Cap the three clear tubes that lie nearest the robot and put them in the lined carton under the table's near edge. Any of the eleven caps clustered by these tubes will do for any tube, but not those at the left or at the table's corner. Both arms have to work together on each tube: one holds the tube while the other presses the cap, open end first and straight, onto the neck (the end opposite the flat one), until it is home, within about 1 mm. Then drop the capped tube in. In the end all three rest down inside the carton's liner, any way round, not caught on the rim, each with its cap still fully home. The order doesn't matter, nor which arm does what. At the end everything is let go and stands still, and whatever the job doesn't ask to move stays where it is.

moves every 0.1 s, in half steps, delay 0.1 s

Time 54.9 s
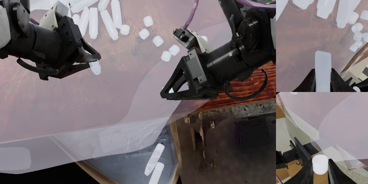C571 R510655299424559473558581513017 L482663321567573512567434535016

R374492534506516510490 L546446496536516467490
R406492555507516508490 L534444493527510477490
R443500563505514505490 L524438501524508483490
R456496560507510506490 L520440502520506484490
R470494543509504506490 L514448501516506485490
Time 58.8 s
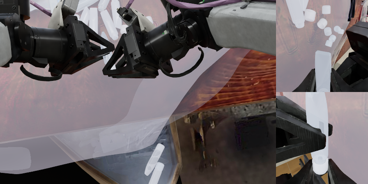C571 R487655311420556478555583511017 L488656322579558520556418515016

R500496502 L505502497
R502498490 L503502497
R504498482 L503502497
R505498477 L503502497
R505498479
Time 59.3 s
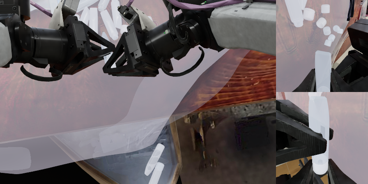C571 R487655311420556479554583512017 L488656321580557520555418515016

R503496484
R503496486
R503496486
R503496486
R503496486
R503498486
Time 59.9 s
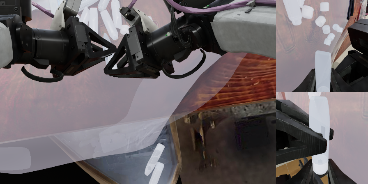C571 R488655311419556480554583512017 L489656321580556519555417515016

R503498488 L495504503
R500500490 L495504505
R500500490 L493504505
R500500492 L492504507
R500500492 L494504507
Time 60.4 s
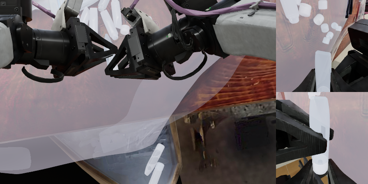C571 R488655310420556481555583511017 L489655320581556518554417514016

R500500492 L494504507
R500500492 L494504507
R499500494 L494504507
R499500494 L495504505
R499500494 L495504505
R499500494 L495504505
R501500494 L495504505
R501500494 L495504505
R501500496 L495502505
R501500494 L495502505
R501500496 L495502505
R501500496 L495502505
R501500496 L495502505
R501500496498498500525 L495502505
R501500496498498500525 L497502505
R501500496500498500520 L497502505
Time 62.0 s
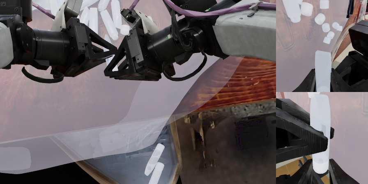C571 R488655309420556480555583511030 L489656320580557519555418515016

R503500507
R502500511 L500496500
R502500511 L502494498
R502500511 L502494498
R502502509 L502496498
R529484517 L502496498
R553466520 L502496498
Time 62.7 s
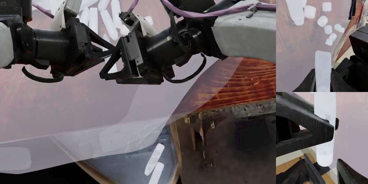C571 R488655308420556478555583512040 L489657321579558519556418515016

R597446525506502481500 L502496498
R626436523510500465500 L502496498
R629446510508496453500 L501496467494506507490
R629470491504494444500 L498498436490514518490
R604498474497492448500 L507500391489526539490
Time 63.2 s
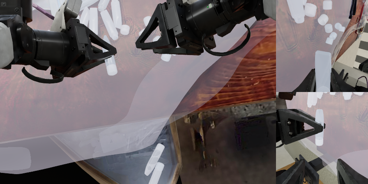C571 R506642318426567489565574517040 L489657319579558517556419516016

R581508469493492456500 L519502357491536559490
R553510475492494470500 L547508342497546577490
R532506485494498482500 L560518347501548588490
R517502489496498489500 L561526360508548596490
R511502494497500493500 L553530372511540601490
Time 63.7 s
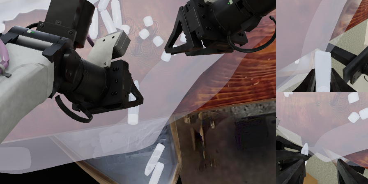C571 R517642315442580485578560519040 L505655291553585494584447489016

R509500496 L532542399515532598490
R507498497 L522548427523526589490
R504498499 L494568464522512568490
L472578488522502550490
L463562508519496533490
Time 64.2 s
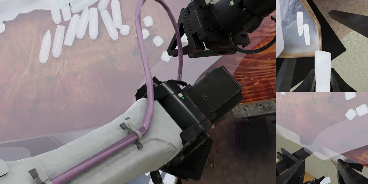C571 R518642314443581485579559519040 L517663272511599491592486463016

L468548515518496522490
L479530514515498516490
L481516510512498511490
L482512506510498510490
L479510504508498510490
